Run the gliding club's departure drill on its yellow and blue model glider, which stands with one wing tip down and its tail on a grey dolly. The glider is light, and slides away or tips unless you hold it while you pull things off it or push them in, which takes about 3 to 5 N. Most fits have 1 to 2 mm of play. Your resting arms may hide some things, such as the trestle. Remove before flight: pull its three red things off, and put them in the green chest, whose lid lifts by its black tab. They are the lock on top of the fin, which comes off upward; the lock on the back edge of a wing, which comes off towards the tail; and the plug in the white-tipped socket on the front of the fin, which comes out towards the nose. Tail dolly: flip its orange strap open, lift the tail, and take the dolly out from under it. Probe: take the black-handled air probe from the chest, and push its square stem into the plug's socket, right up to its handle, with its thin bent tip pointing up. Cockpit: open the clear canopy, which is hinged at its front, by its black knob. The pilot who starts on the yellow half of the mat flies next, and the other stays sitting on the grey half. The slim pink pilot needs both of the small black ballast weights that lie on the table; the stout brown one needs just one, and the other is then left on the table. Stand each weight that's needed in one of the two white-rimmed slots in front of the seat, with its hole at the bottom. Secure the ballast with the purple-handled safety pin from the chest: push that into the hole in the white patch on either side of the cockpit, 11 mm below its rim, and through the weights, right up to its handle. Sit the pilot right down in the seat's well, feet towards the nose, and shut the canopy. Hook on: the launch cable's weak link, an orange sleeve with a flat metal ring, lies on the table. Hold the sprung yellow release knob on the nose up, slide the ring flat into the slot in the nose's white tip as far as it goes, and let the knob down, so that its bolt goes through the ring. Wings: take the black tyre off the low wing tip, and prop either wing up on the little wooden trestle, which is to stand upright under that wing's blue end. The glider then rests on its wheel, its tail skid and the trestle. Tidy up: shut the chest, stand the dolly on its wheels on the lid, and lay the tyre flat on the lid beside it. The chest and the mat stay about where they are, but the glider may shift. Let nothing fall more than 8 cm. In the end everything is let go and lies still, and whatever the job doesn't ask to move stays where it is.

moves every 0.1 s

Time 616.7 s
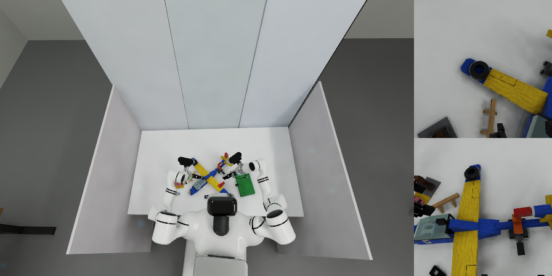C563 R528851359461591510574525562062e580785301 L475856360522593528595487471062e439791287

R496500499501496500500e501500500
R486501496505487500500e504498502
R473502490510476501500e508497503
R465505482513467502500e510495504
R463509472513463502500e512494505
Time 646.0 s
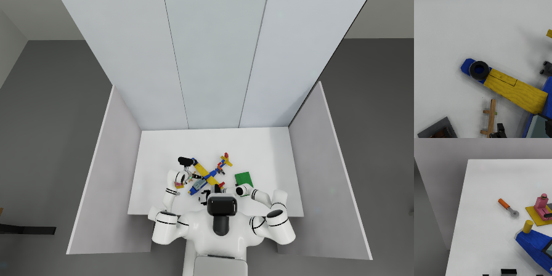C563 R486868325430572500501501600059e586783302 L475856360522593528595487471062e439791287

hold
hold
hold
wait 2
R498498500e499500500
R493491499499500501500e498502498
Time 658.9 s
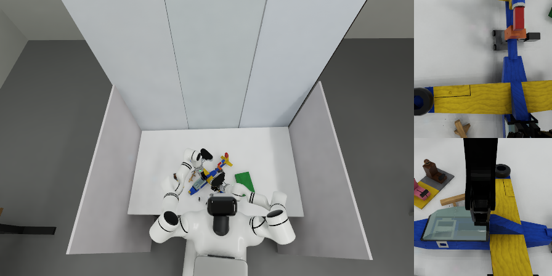C563 R508867349467587537574500567048e585784300 L488862357512598486565481426012e454774320

L500500500500499500494
L500500500500500500495
L500500500500500500495
L500500500500500500495
L500500500500500500495
L500500500500500500505
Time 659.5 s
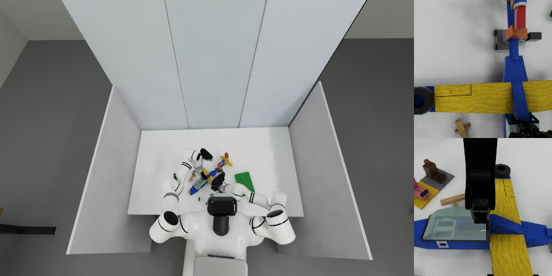C563 R508867349467587537574500567048e585784300 L488862357512598486565482427009e454774320

hold
hold
hold
L499497500502500498500
L498494499503499496500
L496491498505499495500
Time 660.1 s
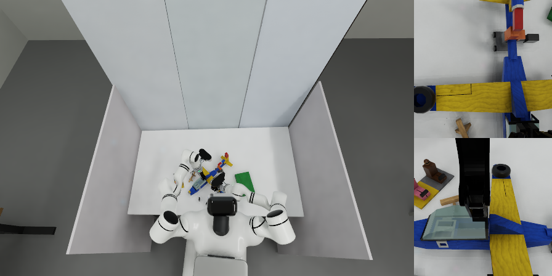C563 R508867349467587537574500567048e585784300 L487860357516598490565482426009e450776317

L495490498506498494500
L494490497506498493500
L494490497506498493500e473508481
L493490496506498493500e474506481
L493491496506499493500
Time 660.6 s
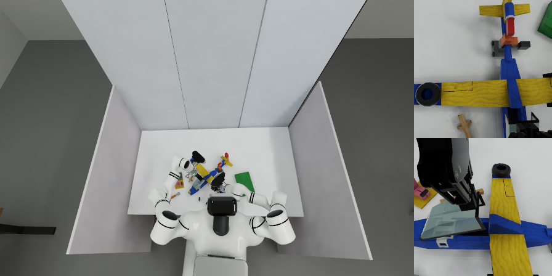C563 R508867349467587537574500567048e585784300 L484855355527596501565482426009e437782306

L493491496505498493500
L492491495505498493500
L492492495506498493500
L492493494506498493500
L492493494506498493500
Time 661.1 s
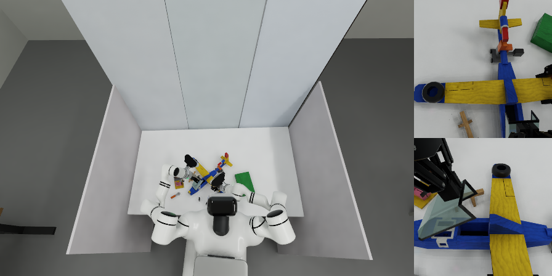C563 R508867349467587537574500567048e585784300 L480851353539591512565482426009e429786293

L491493494506498493500
L491494493506498493500
L491494493506498493500
L490495492505498494500
L490496492505497494500
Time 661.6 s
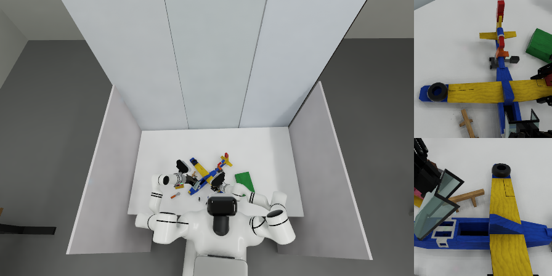C563 R508867349467587537574500567048e585784300 L476848350549584522565482426009e425787279

L491497492506498493500
L490497492506498493500
L490498491505497493500
L490499491505497493500
L490500491505497493500
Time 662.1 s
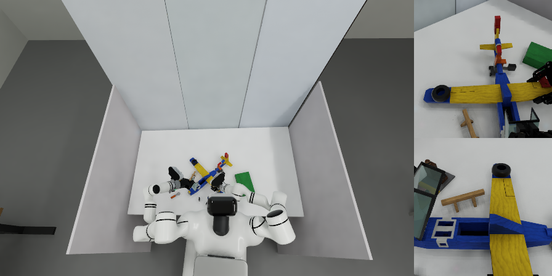C563 R508867349467587537574500567048e585784300 L471847346558574533564483425009e425787265

L490501491505497493500
L490502491504498493500
L490502491504498494500
L490503491505497494500
L490504490505497493500
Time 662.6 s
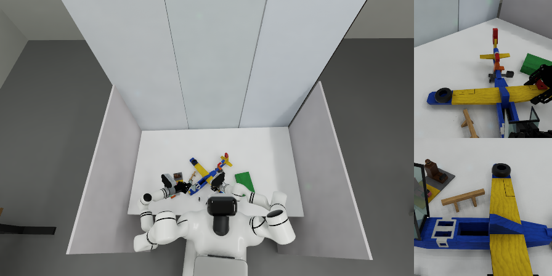C563 R508867349467587536574500567048e585784300 L467847342566563542564483425009e427787257

L490505490504497493500
L490506490504497493500
L491506491505497494500
L492506491504498494500
L494505494502499496500
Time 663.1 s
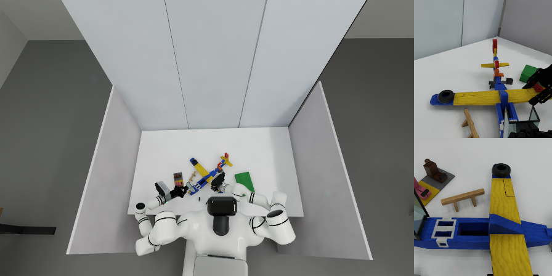C563 R508867349467587537574500567048e585784300 L463849338571550550565483426009e430788254

L496504496500499498500
L497503497501499499500
L498503498501499499515
L499502499500500499515
L500501499499500500511
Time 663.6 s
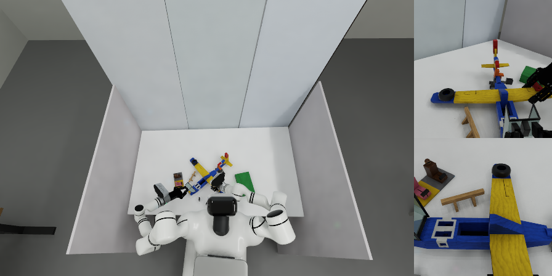C563 R508867349467587537574500567048e585784300 L462850337571548551565482426022e430788255

hold
hold
hold
hold
L498499498
L496498497
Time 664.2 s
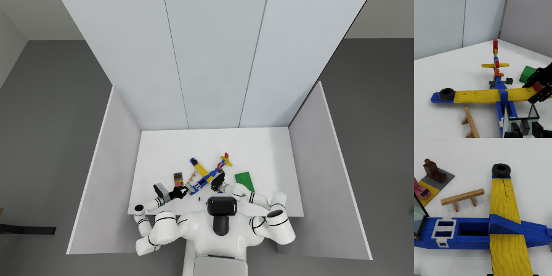C563 R508867349467587537574500567048e585784300 L462849337571549551565482426023e430788254

L495496496
L494495497
L495495498
L496496498
L495495497
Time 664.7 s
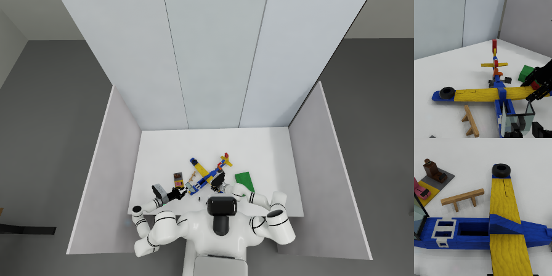C563 R508867349467587537574500567048e585784300 L460848335571549550565482426023e429787253

L493493496
L495490498
L497489499
L499491500
L499495500
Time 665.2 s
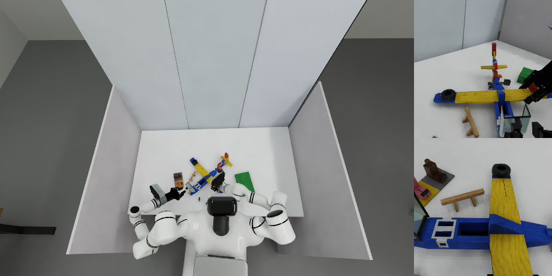C563 R508867349467587537574500567048e585784300 L458844334571549550565482426023e428786251

L500497500
hold
hold
hold
L495494490501502500500e496496496
L487486470501506502500e490489488
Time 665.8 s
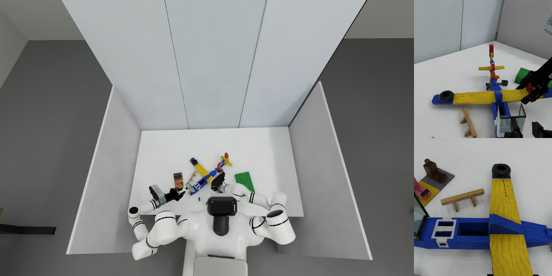C563 R508867349467587537574500567048e585784300 L457842330572549549563483424023e427785250

L484485465500507502500e489487485
L491492481500504501500e494493493
L498497496
hold
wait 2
L506502500500502500500e500501502
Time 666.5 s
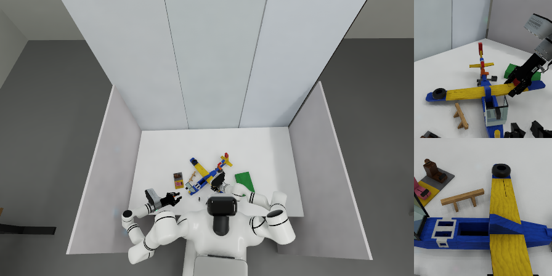C563 R508867349467587537574500567048e585784300 L454839323574550545559484421023e424782248

L520507498501509502500e500504509
L540513495503520504500e500508519
L556517491505530506500e500511529
L565521485507538509500e501512537
L566523478511545511500e503512543
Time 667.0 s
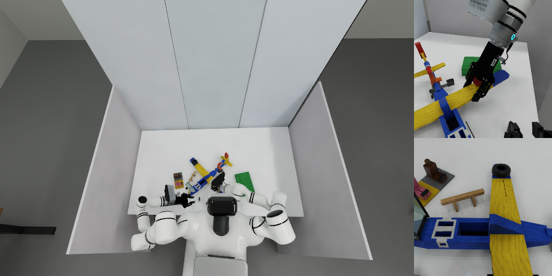C563 R508867349467587537574500567048e585784300 L478848317581557511516496401023e425786260

L560525472515551512500e506510548
L548527470519555514500e509508552
L533527473523558515500e513504553
L519527482526559515500e517501553
L507526495528559515500e521497552
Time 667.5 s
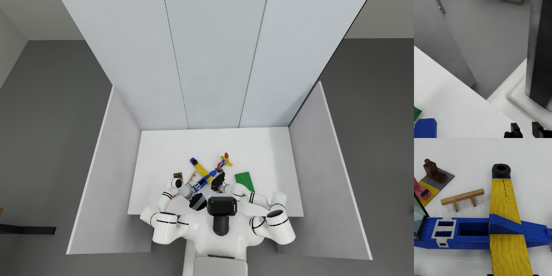C563 R508867349467587537574500567048e585784300 L496863304547582467422521441023e431789286

L500521508529557514500e523494548
L497516520528553513500e524492543
L498510529527549512500e524490537
L500504533525543510500e523490530
L503500531520536507500e519491523
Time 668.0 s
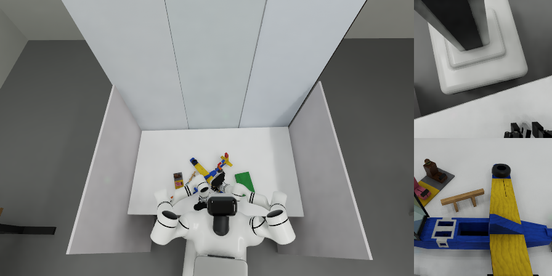C563 R508867349467587537574500567048e585784300 L495869316505599489406508533023e442785305

L505498524515526505500e515492517
L504497515509515503500e510495510
L503498506504506501500e505498504
L501500502
hold
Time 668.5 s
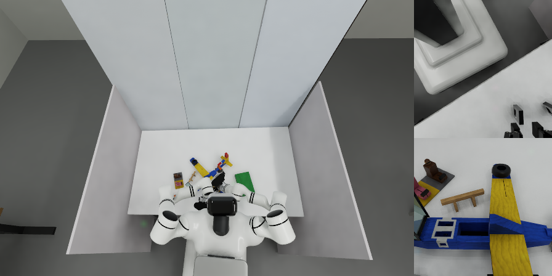C563 R508867349467587537574500567048e585784300 L495868321500600500413500550023e445783309

hold
hold
L500502499
L499504498
L498507496
L497508495
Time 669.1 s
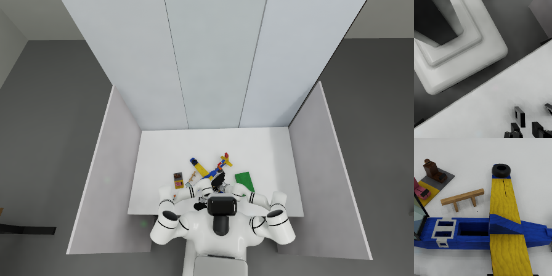C563 R508867349467587537574500567048e585784300 L495870320500600501414500551023e445783308

L497506496e498496505
L498506498500500500496e499495507
L497507500
L497507499
L498506499
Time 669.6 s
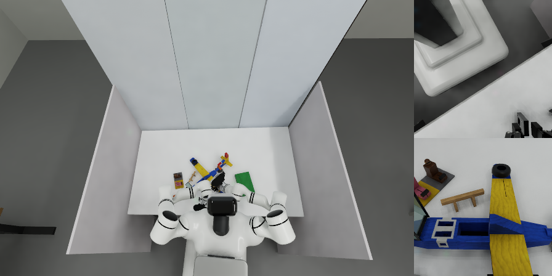C563 R508867349467587537574500567048e585784300 L495873319500600501414500551020e444782309

L499506500
L500506500e502496505
L499504499e501495507
L498502501
L498501501500500501480
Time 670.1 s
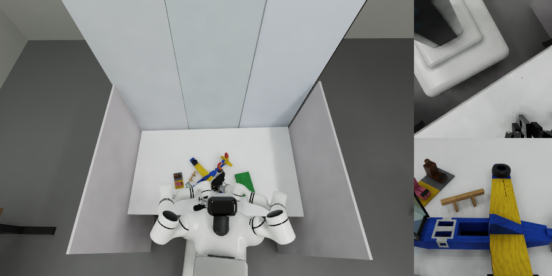C563 R508867349467587537574500567048e585784300 L495875319500600501414500551014e444782310

L499500500500500501480
L499500500500500500492
L500500500500500500494
L500500500499500500494
L500500499499500500494
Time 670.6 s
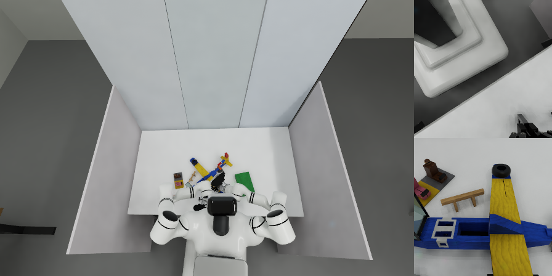C563 R508867349467587537574500567048e585784300 L494875318500600500414500551007e444781310

L499497500
L500494500
L500491501
L501489501
L500491501
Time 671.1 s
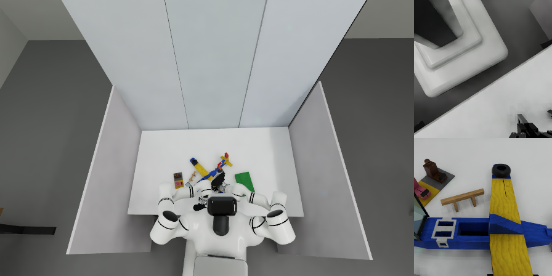C563 R508867349467587537574500567048e585784300 L494872318500600500414500551007e444781311

L500495501e499494507
L500498501e500494507
hold
hold
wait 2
L498498500e497499501
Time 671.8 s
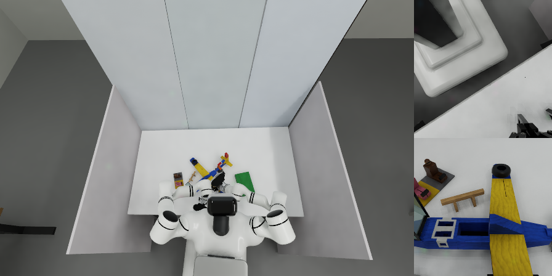C563 R508867349467587537574500567048e585784300 L494871319500600500414500551007e443778313

L491494501497499499494e490496502
L483488502493498498494e481491503
L478481505491496497494e474486503
L477474506491496495494e469482502
L479467507491497492494e465478501
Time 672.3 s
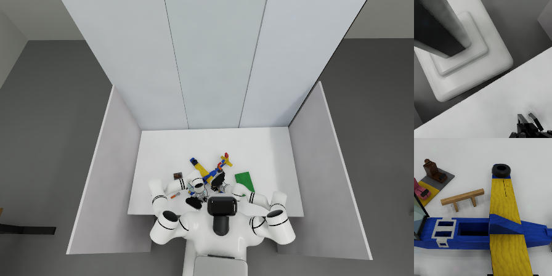C563 R508867349467587537574500567048e585784300 L486861320507599487413513548007e432772314

L483461509493498489494e464475499
L487457511495499488494e466474496
L490456511497500488494e471475495
L493459510499501489494e476477495
L495468508500501492494e482482495
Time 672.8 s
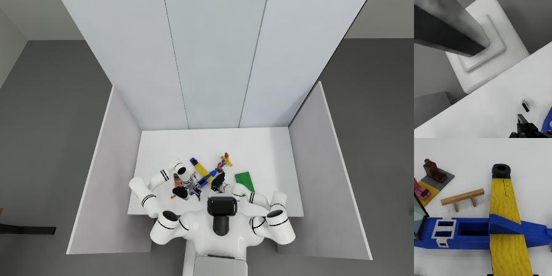C563 R508867349467587537574500567048e585784300 L481840326527594480418533547007e417760313

L497480504500500495494e490489497
L498492501e496496498
hold
hold
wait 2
L500503503500501500494e503501502
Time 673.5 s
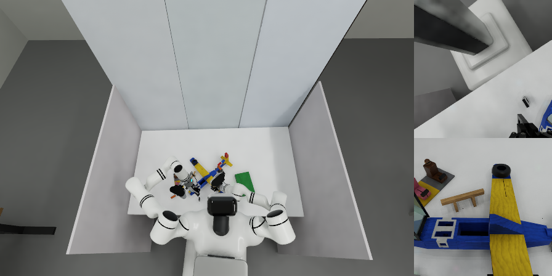C563 R508867349467587537574500567048e585784300 L480836327530593480420536548007e415758313

L502510512502503501494e508503506
L503520522504505501494e515506511
L503528529505508502494e521507514
L498534532505509504494e526508516
L496536533506511505494e529508516
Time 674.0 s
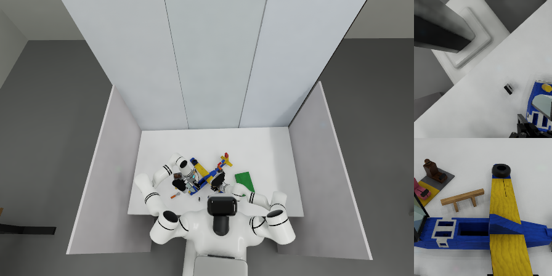C563 R508867349467587537574500567048e585784300 L480849339524596484426529561007e424761318

L491535530505511507494e529507515
L490530525505511508494e527505512
L490523519504509507494e521504509
L493514511502506504494e513502505
L497506505e505501502
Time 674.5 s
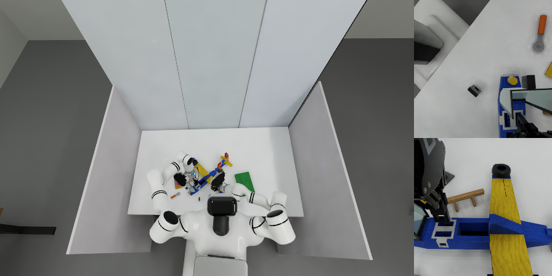C563 R508867349467587537574500567048e585784300 L475861349512598487434518573007e434763323

hold
hold
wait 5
L500501500501500499506
L500502500
L499502499
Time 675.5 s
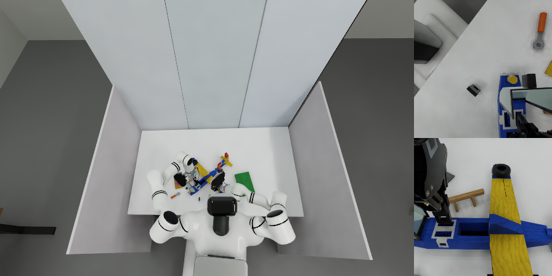C563 R508867349467587537574500567048e585784300 L476862349513598488435518574007e434764322

L500502500501499499500
hold
hold
hold
hold
L499500500
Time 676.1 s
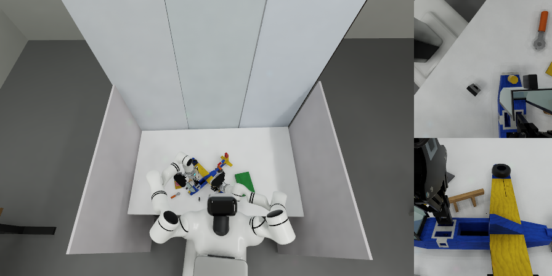C563 R508867349467587537574500567048e585784300 L476862349514598489434518573007e434764322

L499501500
L499502500
L499502500
L499503499
L500503499
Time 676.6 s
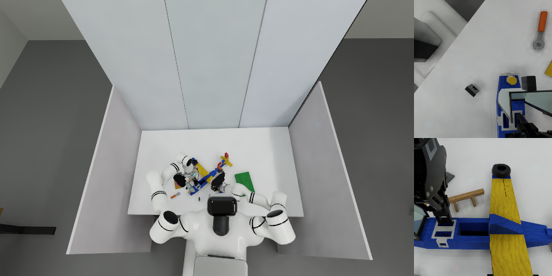C563 R508867349467587537574500567048e585784300 L475863349514598489434517573007e433764322

L501503499
L501504499
L501503499
L500502499
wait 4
L500503500
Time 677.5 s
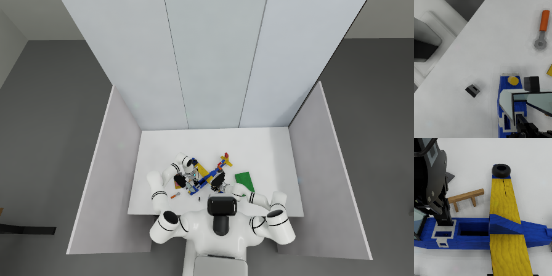C563 R508867349467587537574500567048e585784300 L475864349514598489434518573007e434765321

L501505500
L501507499
L501507499
L500505499
L500505499
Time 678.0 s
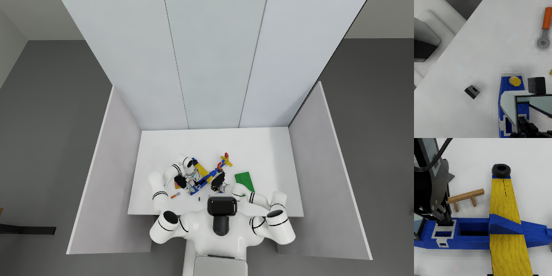C563 R508867349467587537574500567048e585784300 L476867349514598489434518573007e435766321

L501506499
L501505499
L500503500
L500502500
L500501500499500500514
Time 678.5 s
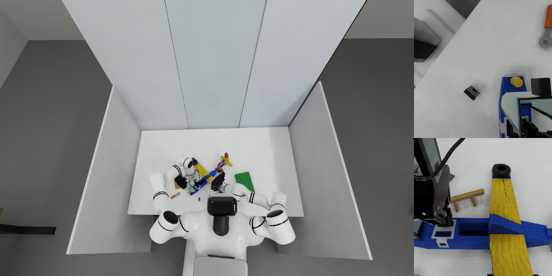C563 R508867349467587537574500567048e585784300 L476869348514598489434518573009e436767321

L500500500500500500505
hold
hold
hold
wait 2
L499498500
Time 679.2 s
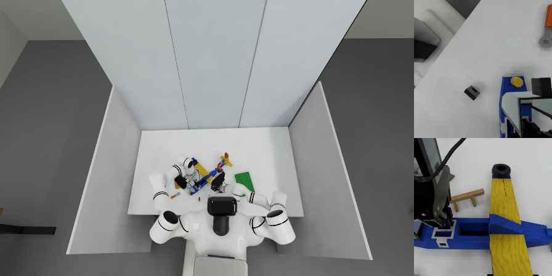C563 R508867349467587537574500567048e585784300 L476869348514598489434518573012e436767321

L499496500
L500493500
L500491501
L500491501
L501491502
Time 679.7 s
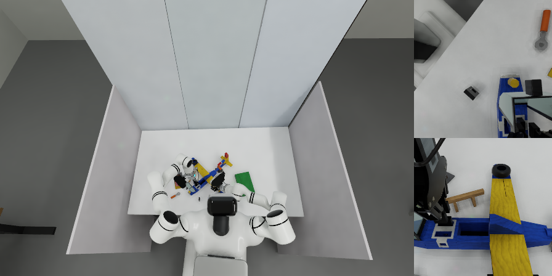C563 R508867349467587537574500567048e585784300 L475866349513598489434517573012e434766321

L501493501
L501496501
L502498500
L502498500
L502499500
L502499500
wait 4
L503498497e500500500
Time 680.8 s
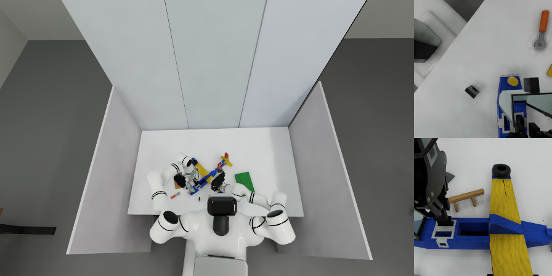C563 R508867349467587537574500567048e585784300 L476864349514598489434518573012e434765321

L509495487499500500500e498500499
L514491476499500501500e494500497
L515489468e492501495
L515487465500500501500e491501494
L510488469e492501495
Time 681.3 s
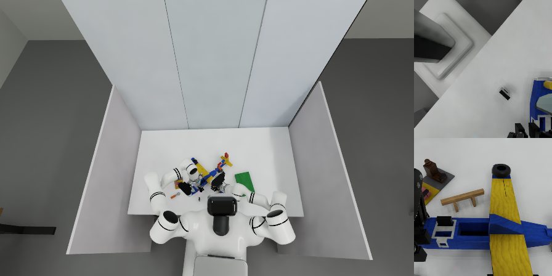C563 R508867349467587537574500567048e585784300 L484858335513598488432518571012e431765320

L505492480e495500497
L500498492e498500499
L498501499
L498501500
L498501500
L498501500
L498501500
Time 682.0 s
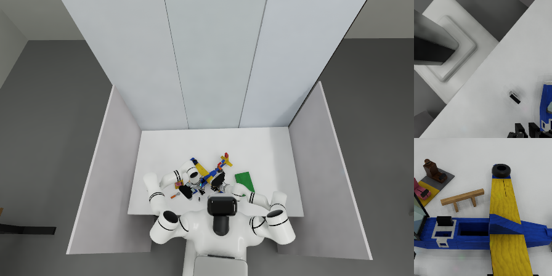C563 R508867349467587537574500567048e585784300 L485857331513598488433518572012e430765319

hold
L499502499500498500500e500503498
L499505496500495502500e502509494
L500509493500491503500e505518489
L503512489500486503500e506525483
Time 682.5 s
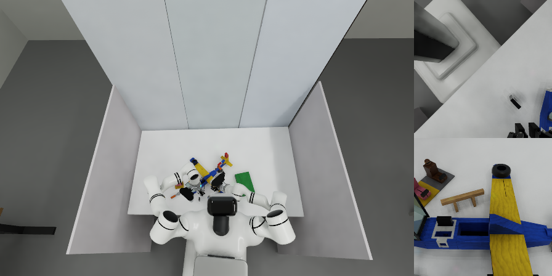C563 R508867349467587537574500567048e585784300 L484859330510599490425514564012e430770315

L502513489501481504500e508529478
L502512490502478505500e511531474
L501510492502475505500e513530471
L499508494502473504500e514528470
L497505495503473504500e514523471
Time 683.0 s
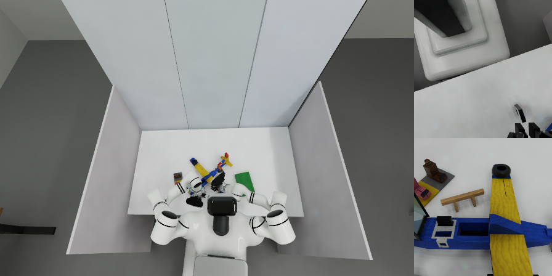C563 R508867349467587537574500567048e585784300 L483865327504600497403504524012e436784302

L496503495502475504500e514518475
L497502496501480503500e512513481
L498501498501487502500e508508488
L500500499500496500500e503503495
hold
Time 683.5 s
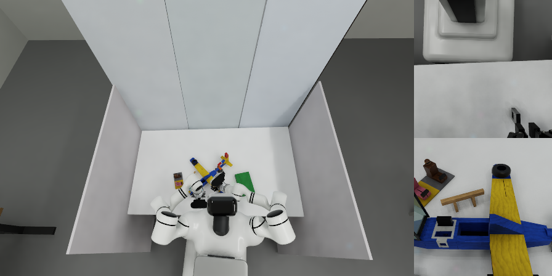C563 R508867349467587537574500567048e585784300 L481865326500600500400500500012e440789295

hold
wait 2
L501502499
L501505499
L501509500
L500511500e495496504
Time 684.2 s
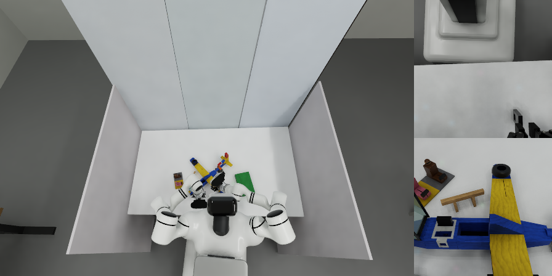C563 R508867349467587537574500567048e585784300 L482868325501600499400501500012e440789295

L500511500501500500506e494495506
L498511501501500501506
L499511501500500501505
L500511501
L501509501
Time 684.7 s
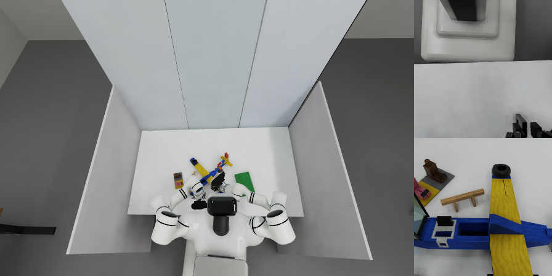C563 R508867349467587537574500567048e585784300 L481873325500600500400500499018e439789296

L500508500e496496506
L500506500e494495508
L499503502
L499501502500501500482
L499500501500500500482
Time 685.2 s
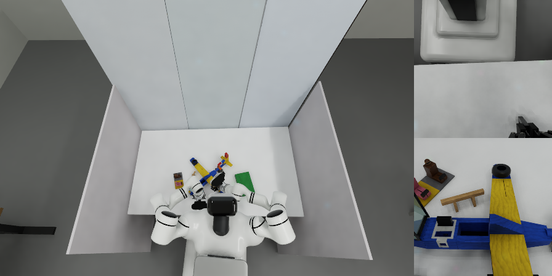C563 R508867349467587537574500567048e585784300 L481875325500600500400500500008e438787297

L499500501500500500492
L500500501500500500494
L500500501501500500494
L500500501501500500494
L500496500
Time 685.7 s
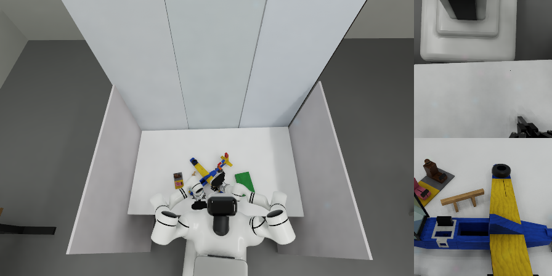C563 R508867349467587537574500567048e585784300 L481875325500600500400500500007e438787298

L500493500
L500490500
L500488501e495494508
L500488502500501500494e494492510
L500488502500503500494
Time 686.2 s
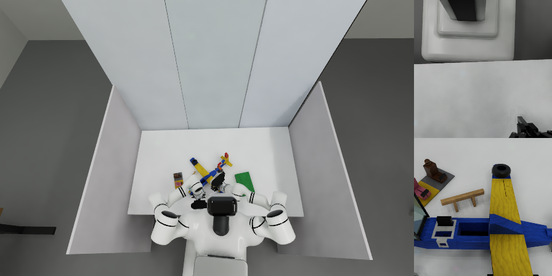C563 R508867349467587537574500567048e585784300 L481870326500600500400500500007e436785300

L500487502500503499494
L500487502500503499494
L499487503500503500494
L501487502500503499494
L500487503500503499494
